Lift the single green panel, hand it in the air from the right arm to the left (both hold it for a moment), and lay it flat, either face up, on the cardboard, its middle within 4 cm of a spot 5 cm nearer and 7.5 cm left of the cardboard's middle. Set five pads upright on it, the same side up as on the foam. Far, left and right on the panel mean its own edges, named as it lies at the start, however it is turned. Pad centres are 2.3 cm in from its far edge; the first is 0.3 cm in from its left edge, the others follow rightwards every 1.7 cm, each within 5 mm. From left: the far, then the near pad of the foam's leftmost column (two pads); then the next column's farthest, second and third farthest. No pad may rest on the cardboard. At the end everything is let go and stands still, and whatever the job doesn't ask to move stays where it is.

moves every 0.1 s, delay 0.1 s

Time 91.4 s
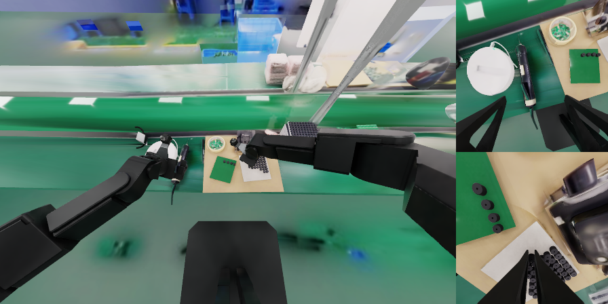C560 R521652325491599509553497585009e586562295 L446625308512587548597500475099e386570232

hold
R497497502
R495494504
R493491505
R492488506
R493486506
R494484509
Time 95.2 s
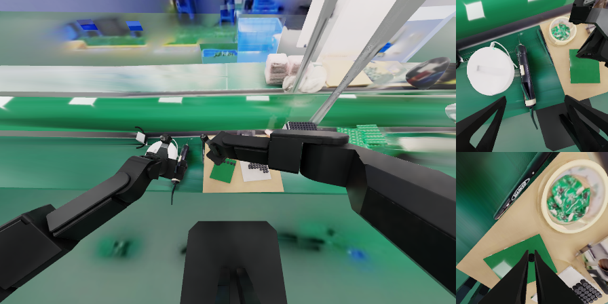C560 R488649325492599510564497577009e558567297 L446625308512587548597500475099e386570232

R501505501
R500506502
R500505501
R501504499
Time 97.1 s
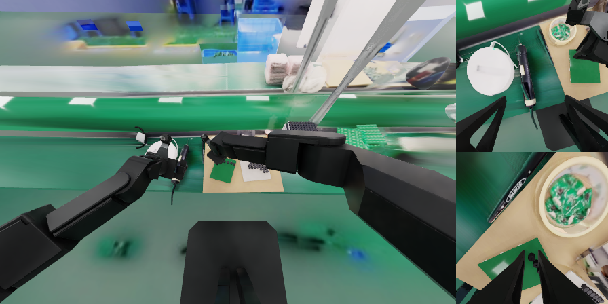C560 R488651326493599510564497576021e557568297 L446625308512587548597500475099e386570232

hold
R501494501
R503489502
R506481497502503501515
R509475492503506503515
R517473479505509506536
R521473469507514508529
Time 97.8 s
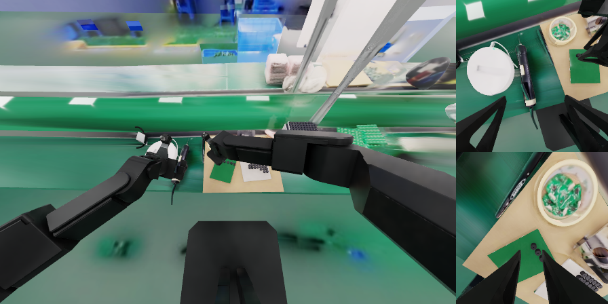C560 R490644324492599514571496570041e562568296 L446625308512587548597500475099e386570232

R518477456504513509540
R514478455504511509527
R509478470504508508526
R508484478502505506513
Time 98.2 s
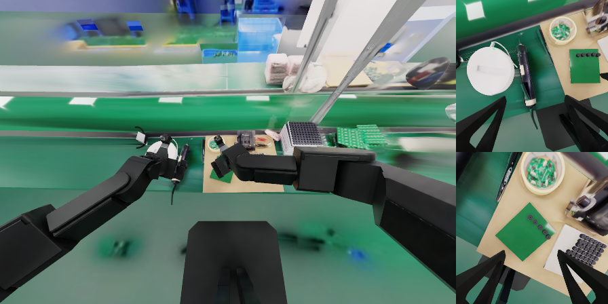C560 R498636311487596524584498553090e575574290 L446625308512587548597500475099e386570232

R506490492502503503507
R504495497
R504497501
R505498501
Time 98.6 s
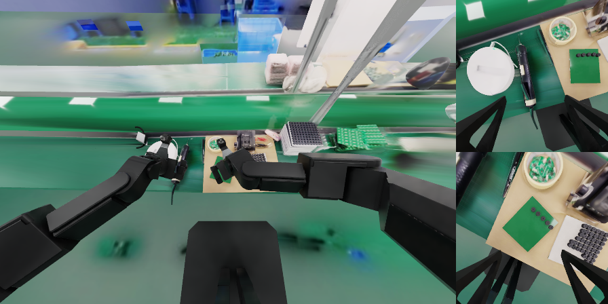C560 R499634307484595525586501551099e578576287 L446625308512587548597500475099e386570232

R505498501
R504499502
R502499501
hold
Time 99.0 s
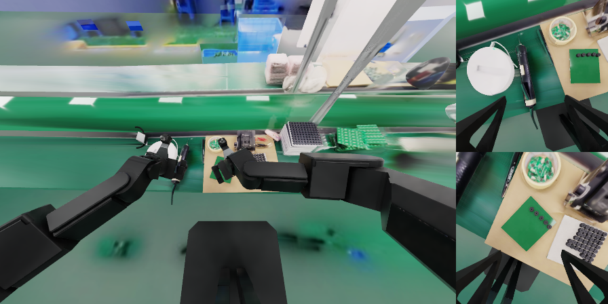C560 R500633307484595526586501550099e579576287 L446625308512587548597500475099e386570232

hold
hold
hold
hold
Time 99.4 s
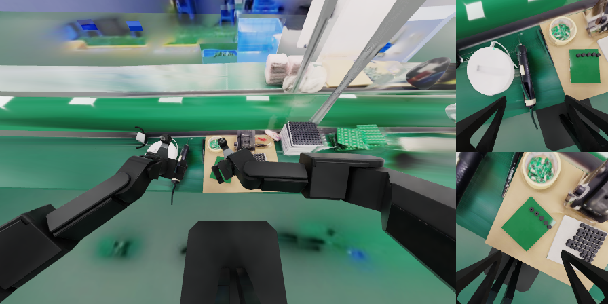C560 R500633307484595526586501550099e579576287 L446625308512587548597500475099e386570232

hold
hold
hold
hold
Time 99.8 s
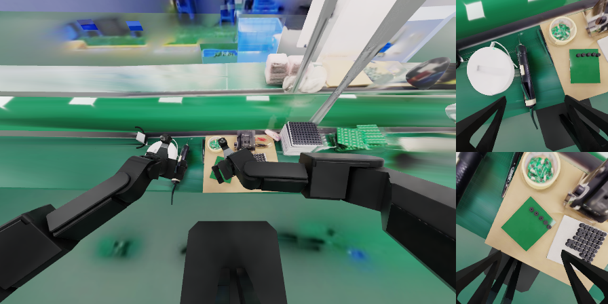C560 R500633307484595526586501550099e579576287 L446625308512587548597500475099e386570232

hold
hold
hold
hold
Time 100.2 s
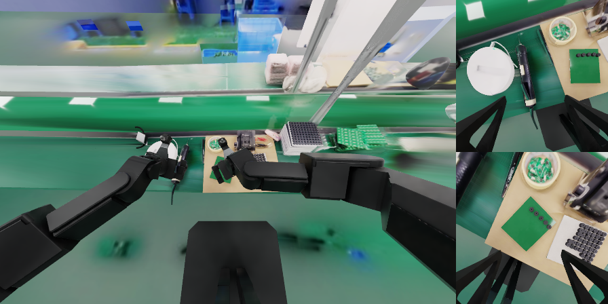C560 R500633307484595526586501550099e579576287 L446625308512587548597500475099e386570232

done
